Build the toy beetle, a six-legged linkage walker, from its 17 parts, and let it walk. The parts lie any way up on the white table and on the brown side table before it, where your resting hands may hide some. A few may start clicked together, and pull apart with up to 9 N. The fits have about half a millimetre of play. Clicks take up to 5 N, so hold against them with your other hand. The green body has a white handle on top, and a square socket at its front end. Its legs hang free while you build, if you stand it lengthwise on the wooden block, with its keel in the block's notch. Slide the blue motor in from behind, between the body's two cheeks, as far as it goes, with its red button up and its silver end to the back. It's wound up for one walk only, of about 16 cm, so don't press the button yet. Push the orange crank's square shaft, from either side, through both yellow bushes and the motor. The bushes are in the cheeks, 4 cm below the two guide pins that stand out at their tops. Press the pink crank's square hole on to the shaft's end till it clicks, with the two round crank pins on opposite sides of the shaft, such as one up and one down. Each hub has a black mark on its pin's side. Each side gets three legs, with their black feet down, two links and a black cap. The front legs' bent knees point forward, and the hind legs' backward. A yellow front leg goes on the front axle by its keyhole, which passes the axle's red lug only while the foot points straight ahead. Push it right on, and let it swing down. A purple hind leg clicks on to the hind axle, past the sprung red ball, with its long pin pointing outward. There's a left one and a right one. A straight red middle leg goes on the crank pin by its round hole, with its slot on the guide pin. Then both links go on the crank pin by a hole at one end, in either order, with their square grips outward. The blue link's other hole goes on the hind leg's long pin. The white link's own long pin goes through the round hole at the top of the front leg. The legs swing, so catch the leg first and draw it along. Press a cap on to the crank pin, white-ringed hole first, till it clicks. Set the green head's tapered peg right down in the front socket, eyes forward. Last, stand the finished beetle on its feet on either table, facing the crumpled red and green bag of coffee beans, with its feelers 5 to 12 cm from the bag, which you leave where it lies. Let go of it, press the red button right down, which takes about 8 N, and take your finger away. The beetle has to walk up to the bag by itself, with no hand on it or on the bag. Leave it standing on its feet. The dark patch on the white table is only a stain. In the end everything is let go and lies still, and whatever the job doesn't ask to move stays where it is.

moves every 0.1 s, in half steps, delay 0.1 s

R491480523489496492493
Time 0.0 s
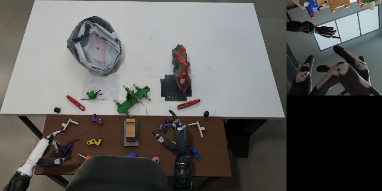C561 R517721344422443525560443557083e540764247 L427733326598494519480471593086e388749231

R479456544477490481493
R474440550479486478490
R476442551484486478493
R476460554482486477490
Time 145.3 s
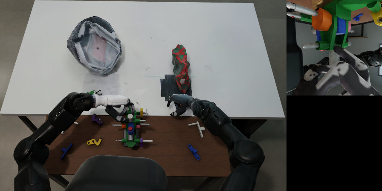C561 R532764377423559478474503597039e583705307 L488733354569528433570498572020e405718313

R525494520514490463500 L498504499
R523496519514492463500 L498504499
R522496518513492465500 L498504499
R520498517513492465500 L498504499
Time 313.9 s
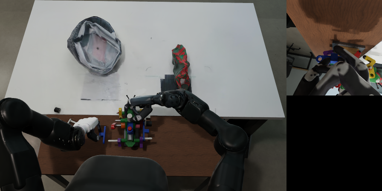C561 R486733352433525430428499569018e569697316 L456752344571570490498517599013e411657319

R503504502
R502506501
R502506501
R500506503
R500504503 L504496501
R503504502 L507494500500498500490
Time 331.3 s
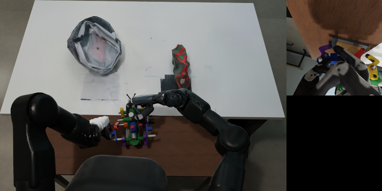C561 R488733354432525431429499570018e570696316 L467752345569572492488522597013e430652322

R493504495 L520490502503508482490e481502499
R493504495 L520490502501504488490e498496499
R493504495 L522488501501504491490
R493504495 L520488502502504494490
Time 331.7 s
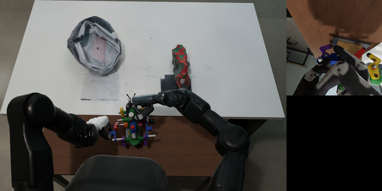C561 R488733354432525431429499570018e570696316 L467752345572568490492523597013e428653321

R493504495 L520488502502504494490
R493506495 L522488501502504494490
R493506495 L522488501502504494490
R493504495 L520488502502504494490
R493504495 L522490504503514492490
R493506495 L521490505504524491490
R493504495 L523490502502508480490
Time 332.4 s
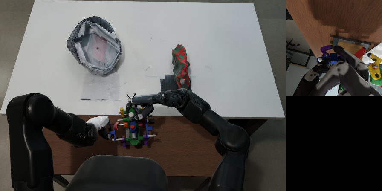C561 R488733354432525431429499570018e570696316 L466752345571569487497522598013e427653321

R493504495 L526492499501488471490
R493506495 L527490497500478483490
R493504495 L525488496500476497490e515502503
R493504495 L526484499502492511490e543482499
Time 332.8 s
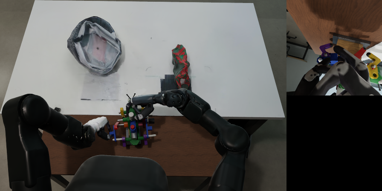C561 R488733354432525431429499570018e570696316 L467752345577563494488523596013e424655322

R493504495 L522482504500504520490
R493504495 L515484506502518514490
R495504494 L513486509505528503490
R493504493 L516490509504522483490e475500497
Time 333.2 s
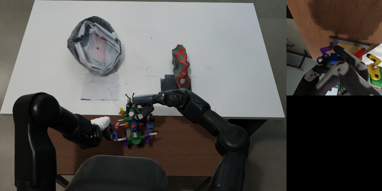C561 R488733354432525432429499571017e570696316 L468752344569572491490522597013e431652322

R493504493 L519492508504514471490e450516501
R495504494 L521492505503496468490
R495504494 L522492501502482470490
R493504493 L521490498502478487490
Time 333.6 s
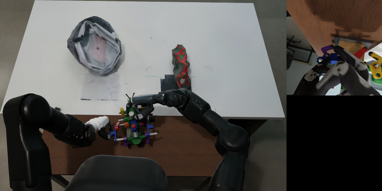C561 R488733354432525432429499571016e570696316 L468752345577563489495522597013e425655322

R493504493 L518486498500476503490
R493504493 L518484498500494517490
R493504493 L517482504501510523490
R493504493 L514486508502514504490
